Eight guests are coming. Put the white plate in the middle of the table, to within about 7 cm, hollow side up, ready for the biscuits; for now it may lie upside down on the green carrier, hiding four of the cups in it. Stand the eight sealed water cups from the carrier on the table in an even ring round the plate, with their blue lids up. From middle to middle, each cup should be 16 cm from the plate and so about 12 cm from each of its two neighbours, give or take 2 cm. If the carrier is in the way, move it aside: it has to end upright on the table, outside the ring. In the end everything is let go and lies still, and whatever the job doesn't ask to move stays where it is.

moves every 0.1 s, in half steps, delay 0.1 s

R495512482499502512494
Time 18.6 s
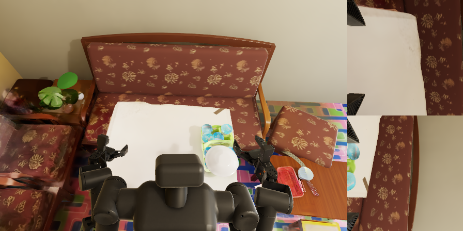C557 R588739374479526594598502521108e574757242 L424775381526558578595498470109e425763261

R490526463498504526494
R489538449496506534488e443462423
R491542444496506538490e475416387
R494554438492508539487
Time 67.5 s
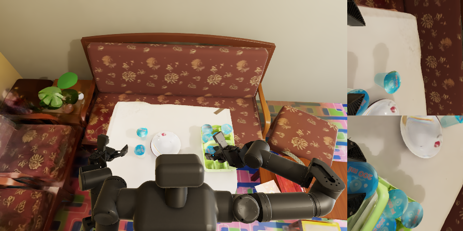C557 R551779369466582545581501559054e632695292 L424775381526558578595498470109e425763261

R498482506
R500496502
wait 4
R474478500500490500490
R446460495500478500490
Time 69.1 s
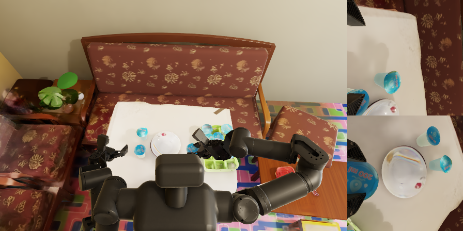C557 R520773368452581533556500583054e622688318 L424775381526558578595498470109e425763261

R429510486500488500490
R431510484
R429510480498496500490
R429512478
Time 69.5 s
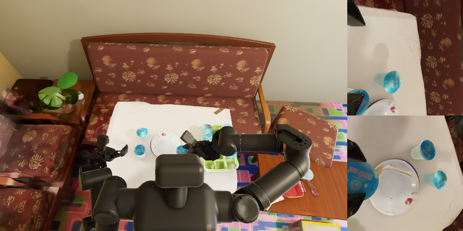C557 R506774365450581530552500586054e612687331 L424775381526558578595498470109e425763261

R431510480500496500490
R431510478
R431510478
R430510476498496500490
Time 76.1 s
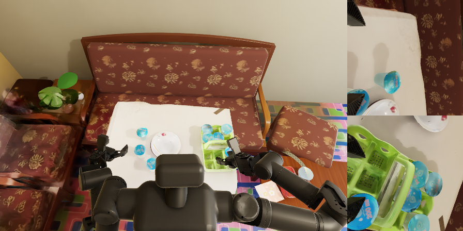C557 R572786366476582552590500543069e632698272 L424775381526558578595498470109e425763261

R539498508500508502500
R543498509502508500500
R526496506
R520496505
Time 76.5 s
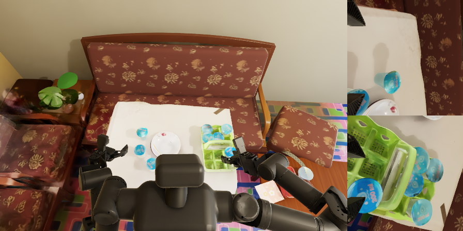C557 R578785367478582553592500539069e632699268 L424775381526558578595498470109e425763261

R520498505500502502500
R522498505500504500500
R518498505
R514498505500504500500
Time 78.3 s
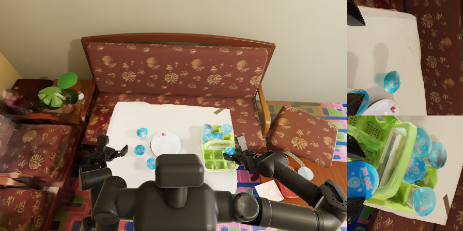C557 R583793374479582554593500536065e632698276 L424775381526558578595498470109e425763261

R500504500500500500477
R500502500500500500483
R500502500498500500486
R500500500498500500487
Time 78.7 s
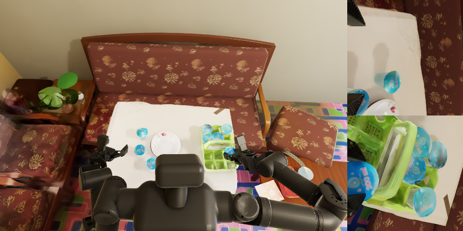C557 R582794374479582554593500536056e633698276 L424775381526558578595498470109e425763261

R500500500500500500487
hold
hold
R500484496
R500466494
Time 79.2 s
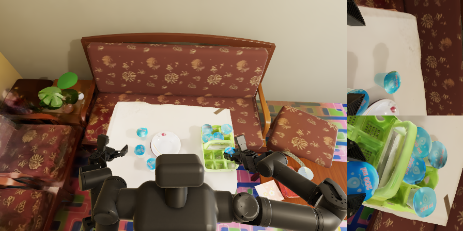C557 R583793373480582554593500536056e632698275 L424775381526558578595498470109e425763261

R500442494
R498422498
R498424498
R498430500
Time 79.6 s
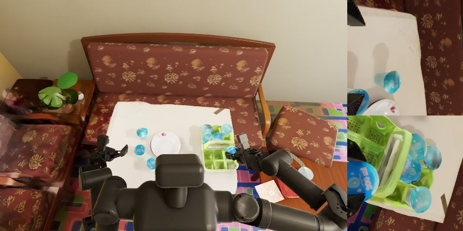C557 R583782370479583552593501536055e632698270 L424775381526558578595498470109e425763261

R500456506
R501478510
R498492504
R498494504
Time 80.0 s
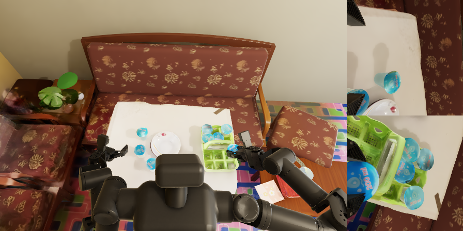C557 R583777371480582553593500536055e632698268 L424775381526558578595498470109e425763261

R498494504
R498494504
R498494504
R498496502
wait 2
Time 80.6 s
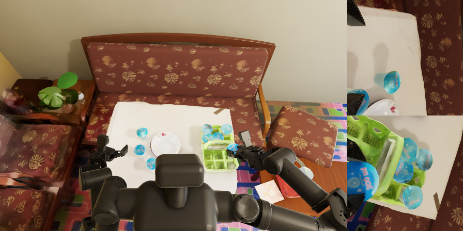C557 R583777371480582554593500536055e632698269 L424775381526558578595498470109e425763261

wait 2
R474480498500488500490
R448460495500474500490
R432468496502468500490
R430488498502470500490
R428504494498472500490
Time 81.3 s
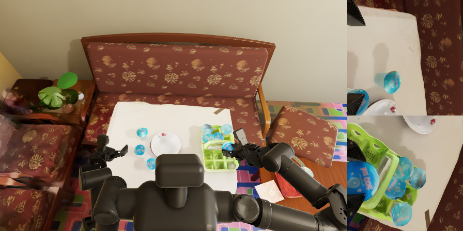C557 R570771370469581549585500553055e632697273 L424775381526558578595498470109e425763261

R427510492498474500490
R427512489500476500490
R427514485498478500490
R427514483498478498490
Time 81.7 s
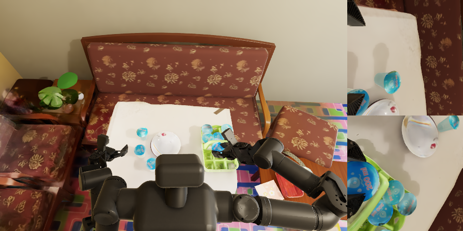C557 R556772369461581544575500567055e632695284 L424775381526558578595498470109e425763261

R427512483498478498490
R427512481498484500490
R431514480498492500490
R430514474498494500490
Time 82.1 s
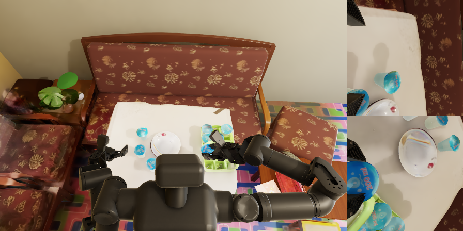C557 R541773367457581540567499574055e631694296 L424775381526558578595498470109e425763261

R428514472
R430514472
R430514472496494500490
R430514470498494500490
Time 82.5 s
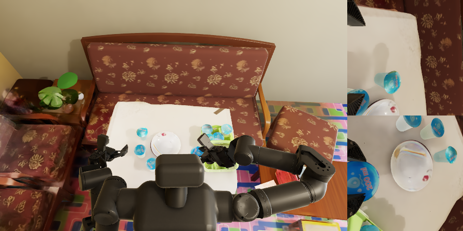C557 R527775363456581539566500575055e626693310 L424775381526558578595498470109e425763261

R432514472
R432516468496494498490e458498573
R432514470496494498490e452500573
R438516476
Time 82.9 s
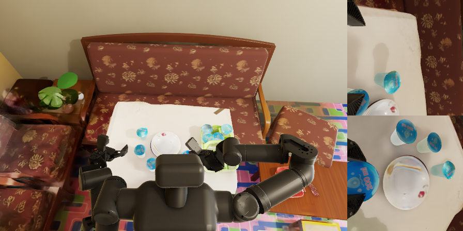C557 R513776358456582537564500577055e618694324 L424775381526558578595498470109e425763261

R438522476500496500490
R442536476498494500490
R453542479
R473532486
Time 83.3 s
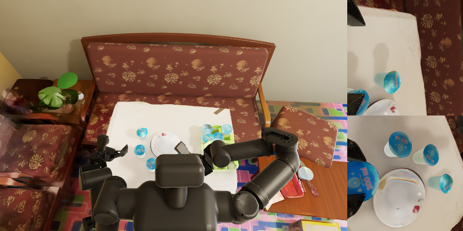C557 R502781355455581537563499578055e610698334 L424775381526558578595498470109e425763261

R485534487
R492538495500498500490
R493540490
R496530492
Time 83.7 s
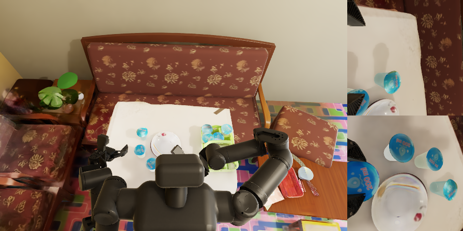C557 R499787354454581536562500579055e606702337 L424775381526558578595498470109e425763261

R498524494
R500522496
R500522496
R500520496498498500490
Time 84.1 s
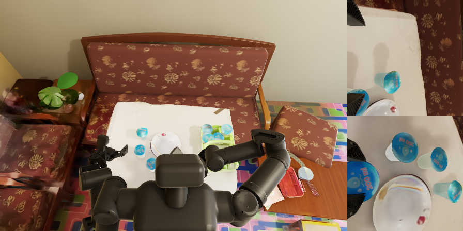C557 R499791353454581536562500579055e605705337 L424775381526558578595498470109e425763261

R502518496
R502518496
R502516496
R502512496498498498515
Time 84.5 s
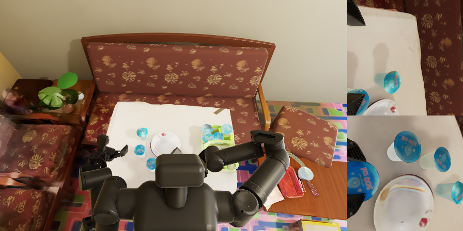C557 R499793353454581536561500579055e605706337 L424775381526558578595498470109e425763261

R500506496500498498515
R500504496500500500512
R502504496500500500505
R502506496
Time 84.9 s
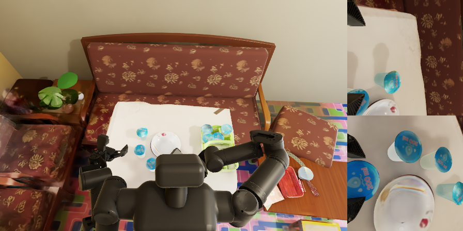C557 R499794354454581536561500579069e604706337 L424775381526558578595498470109e425763261

R502504496
R502504496
hold
hold
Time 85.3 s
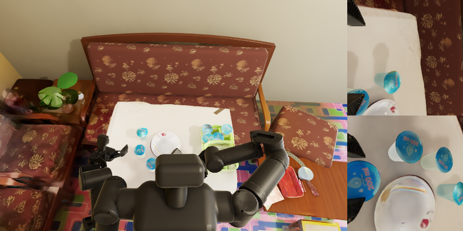C557 R499794353454581535561500579069e605705337 L424775381526558578595498470109e425763261

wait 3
R508460498500498502500
R514420497502496504500
R530420524506496508500
R545444539508498507500
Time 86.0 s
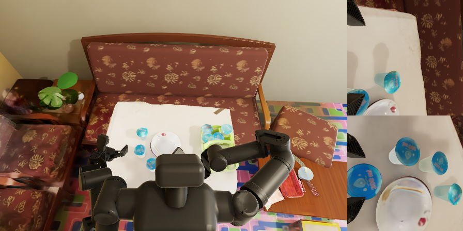C557 R502784352450580533558502581069e610701333 L424775381526558578595498470109e425763261

R536472534506502502500
R536484534504500502500
R547488541502496504500
R561486554504500504500
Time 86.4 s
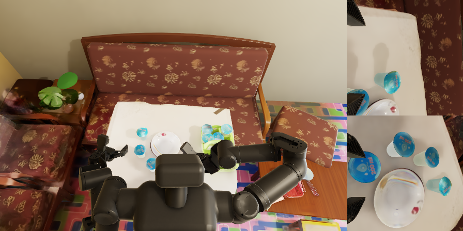C557 R510780359448578534557502582069e619696323 L424775381526558578595498470109e425763261

R561486554504502504500
R559486552504500504500
R559486552506500504500
R561486552504500504500
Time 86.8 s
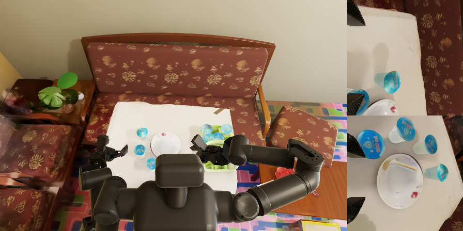C557 R521778368444575536555501583069e626694312 L424775381526558578595498470109e425763261

R561488550504500504500
R561486554504502504500
R559486550504500504500
R559486552504500504500
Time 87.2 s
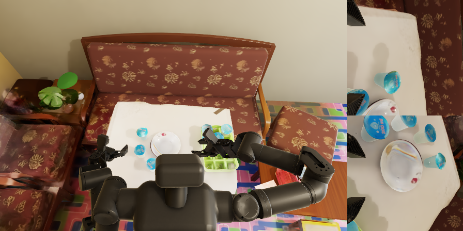C557 R533776377442573536553502584069e629694303 L424775381526558578595498470109e425763261

R559486552504500504500
R559486552504500504500
R559484552504500504500
R559484552504500504500
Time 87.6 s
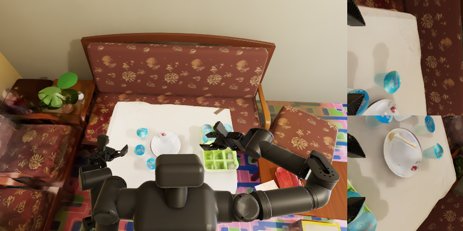C557 R544774386439570536552502585069e630694299 L424775381526558578595498470109e425763261

R559484552504500504500
R559486552506500504500
R559486552506500504500
R559492546504500506500
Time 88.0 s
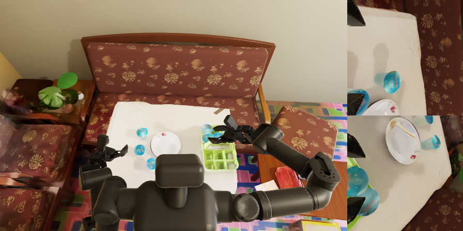C557 R556771396436567537551501586069e630694299 L424775381526558578595498470109e425763261

R559496544502498506500
R563502540502498504500
R565504540504498504500
R564512534504498504500
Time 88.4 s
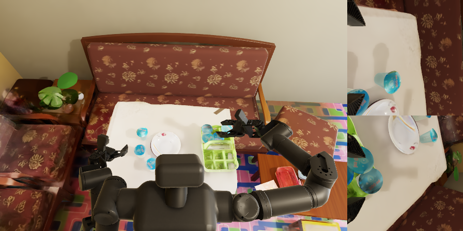C557 R568770404432563537548501588069e630695302 L424775381526558578595498470109e425763261

R564518530504500504500
R563526522502500504500
R563530516500498504500
R539522510
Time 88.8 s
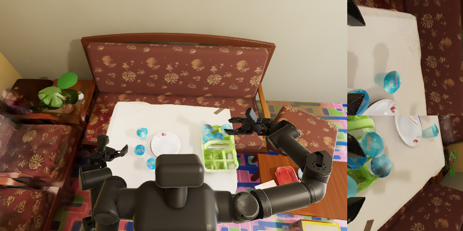C557 R580774408429560537547500589069e628697305 L424775381526558578595498470109e425763261

R530524504500500502500
R528524500
R536530498500500502500
R520518499
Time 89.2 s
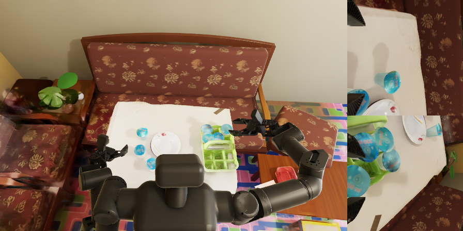C557 R586778409428559537546500589069e627699308 L424775381526558578595498470109e425763261

R514516499
R510514497502500502500
R512516495
R512516495
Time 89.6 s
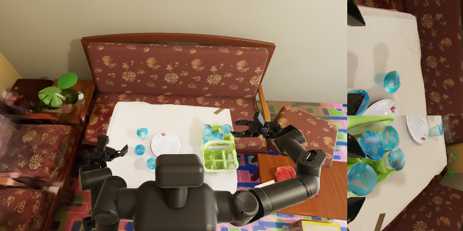C557 R589781408427558537546500589069e626701309 L424775381526558578595498470109e425763261

R508512498
R508510498
R508510498500500502500
R508510500
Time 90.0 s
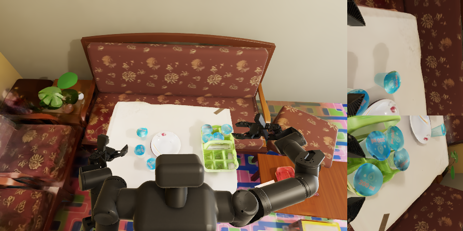C557 R590783407427557537546500589069e626703310 L424775381526558578595498470109e425763261

R504506500
hold
hold
hold
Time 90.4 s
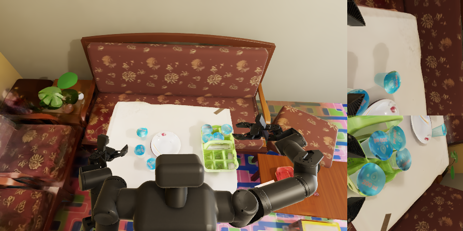C557 R591784407427557537546500589069e625704311 L424775381526558578595498470109e425763261

R481514511
R461532520
R455538519
R463534516
R473524514500500500493
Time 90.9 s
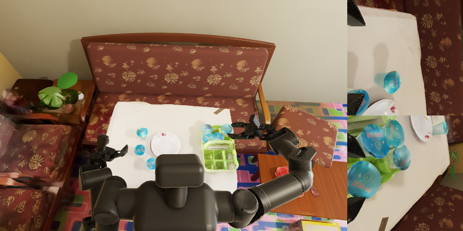C557 R583790411427557537546500589069e623706315 L424775381526558578595498470109e425763261

R479518509500498500493
R490510507500500500474
R496504504500500500477
R500500502502500500484
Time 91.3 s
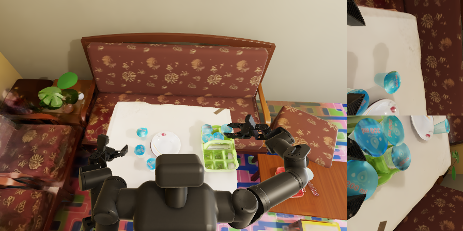C557 R581793412427557537545500589055e621708318 L424775381526558578595498470109e425763261

R500502500500500500487
R500502500500502500488
R500502500500502500489
R500502502500500500489
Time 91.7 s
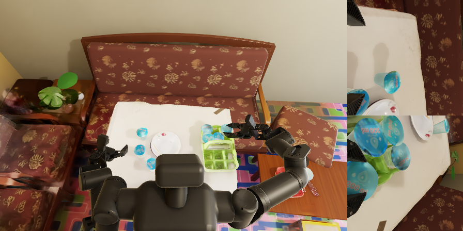C557 R581792412427557537546500589054e621708318 L424775381526558578595498470109e425763261

hold
hold
R500484500
R500466500
